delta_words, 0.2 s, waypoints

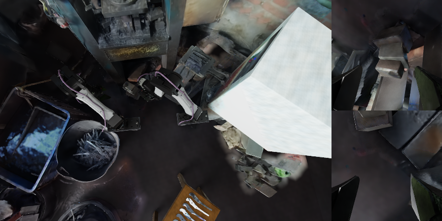R -96 1031 337, -47 80 38, 59 -3 81, 87. L -436 1045 327, 30 95 -9, -55 25 80, 86. Camera 1323, 4 98 18, 100 -4 0

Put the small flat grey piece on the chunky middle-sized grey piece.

done
